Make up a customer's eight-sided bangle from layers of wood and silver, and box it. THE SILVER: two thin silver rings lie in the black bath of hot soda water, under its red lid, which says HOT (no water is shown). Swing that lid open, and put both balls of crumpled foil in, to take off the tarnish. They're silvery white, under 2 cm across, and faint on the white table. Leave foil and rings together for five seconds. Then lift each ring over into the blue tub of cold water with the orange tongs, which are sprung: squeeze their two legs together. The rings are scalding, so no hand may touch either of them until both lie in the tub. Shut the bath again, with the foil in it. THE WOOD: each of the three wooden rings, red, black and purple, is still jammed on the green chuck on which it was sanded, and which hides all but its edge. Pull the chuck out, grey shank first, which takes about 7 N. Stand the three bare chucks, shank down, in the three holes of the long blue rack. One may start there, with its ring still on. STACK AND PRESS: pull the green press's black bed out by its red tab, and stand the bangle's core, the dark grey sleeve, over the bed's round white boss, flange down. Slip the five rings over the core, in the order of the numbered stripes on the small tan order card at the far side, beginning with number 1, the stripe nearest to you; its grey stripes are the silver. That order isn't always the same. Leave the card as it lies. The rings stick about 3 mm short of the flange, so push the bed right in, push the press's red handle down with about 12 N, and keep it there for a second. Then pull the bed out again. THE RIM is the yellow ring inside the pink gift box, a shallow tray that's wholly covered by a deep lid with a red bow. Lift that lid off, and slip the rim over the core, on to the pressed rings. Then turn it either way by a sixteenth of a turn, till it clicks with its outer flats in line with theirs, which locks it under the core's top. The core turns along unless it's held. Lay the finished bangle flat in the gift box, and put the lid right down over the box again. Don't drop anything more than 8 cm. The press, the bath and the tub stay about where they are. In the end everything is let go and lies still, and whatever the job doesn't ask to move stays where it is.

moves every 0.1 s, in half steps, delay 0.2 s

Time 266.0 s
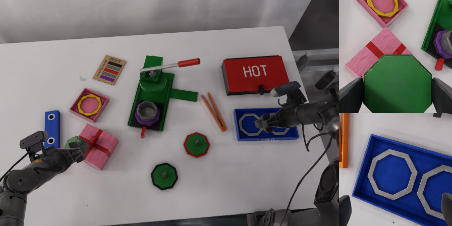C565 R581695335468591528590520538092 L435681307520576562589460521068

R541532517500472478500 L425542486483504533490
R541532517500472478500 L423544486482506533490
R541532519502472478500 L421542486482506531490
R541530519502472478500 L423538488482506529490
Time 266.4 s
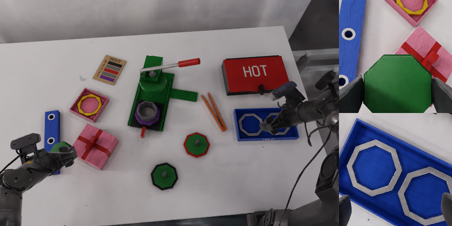C565 R586700337474594523585511552092 L423686305507582556595477522068

R531520514501480484500 L446522494488506521490
R527518512501484486500 L460524497491506517490
R525516512501486488500 L466530497491504513490
R525516512501486488500 L466532495491504511490
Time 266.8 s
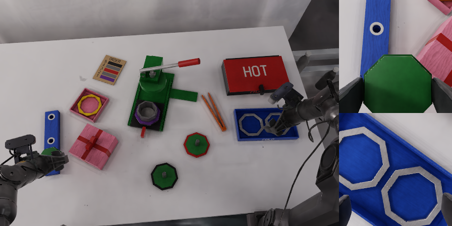C565 R590704338478596520578504563092 L414693303499588548597490520068

R523514512501488490500 L470532494493504510490
R521514512499490490500 L477530492493504510490
R519512509499492492500 L482526493493502508490
R519510509501492492500 L484522495496500506490
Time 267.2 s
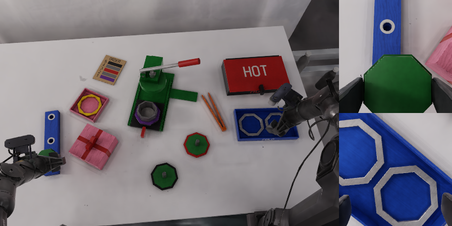C565 R592706339480596519573502568092 L410697303496589544598496518068

R517510509501492492500 L484522493496500504490
R517510509501492492500 L485522491494502506490
R517510509501494492500 L486522493496500504490
R515508509501496492500 L490516493
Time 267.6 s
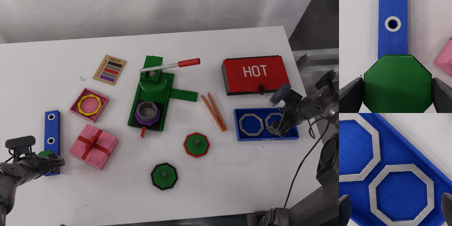C565 R593707340482597518571500571092 L408699303494590543599498517068

R513506509500498494500 L492512493
R511504509 L494508494
R509504509 L496508494
R510506507 L496508494
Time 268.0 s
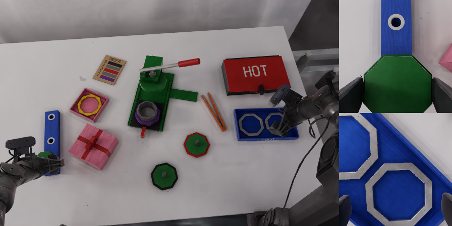C565 R594707340483597517569499572092 L407701303494590542599499516068

R508504507 L496508494
R504502504 L498506494
L498504496
hold
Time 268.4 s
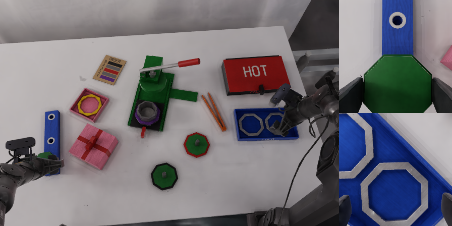C565 R595708341484597518569498573092 L407701303493591542599500517068

hold
hold
hold
R502506496498498502500
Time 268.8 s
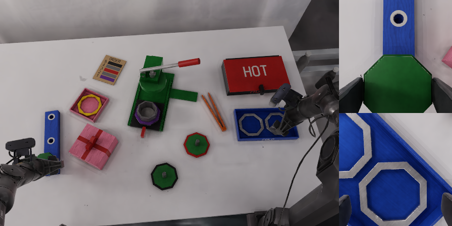C565 R595708341484597518569498573092 L406702302493591541599500517068

R505514492496498502500
R501518490494498504500
R501520488494498504500
R499522488492498503500
R499524488492498503500
